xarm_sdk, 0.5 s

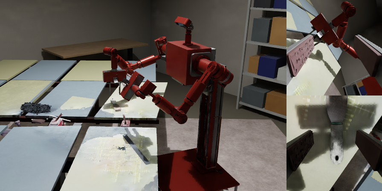R 433 -262 94, 1 3 -100, 100 -6 1, 60. L 442 56 290, -4 -100 -1, -58 1 82, 56. Camera 946 1738 827, -32 -88 -34, -94 34 0
right.set_servo_cartesian([433.0, -261.7, 94.0, 179.5, -1.5, 86.7])
right.set_gripper_position(540)
left.set_servo_cartesian([442.1, 55.7, 290.2, 90.5, -35.2, -2.3])
left.set_gripper_position(508)

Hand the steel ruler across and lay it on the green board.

right.set_servo_cartesian([403.6, -36.5, 188.5, 180.1, -34.5, 84.3])
right.set_gripper_position(543)
left.set_servo_cartesian([442.1, 55.7, 290.1, 90.4, -35.2, -2.3])
left.set_gripper_position(504)
